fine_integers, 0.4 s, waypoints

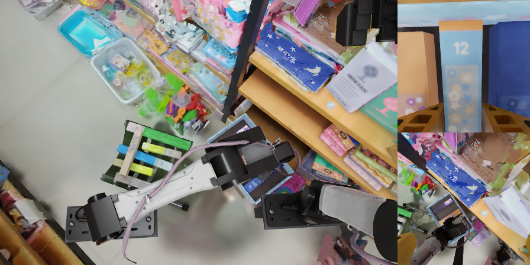R 273 -279 308, 45 -2 -89, -2 -100 1, 94. L 166 -203 -314, 13 -20 -97, -85 -53 -1, 28. Camera -2 27 704, 28 -2 -96, -6 -100 0
27287,-27923,30782,30405,-341,7288,9400,16646,-20261,-31401,26366,-14623,3216,2801

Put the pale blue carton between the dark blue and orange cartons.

27292,-27911,30804,30405,-331,7304,9400,17042,-19779,-31442,26520,-14535,3064,2303
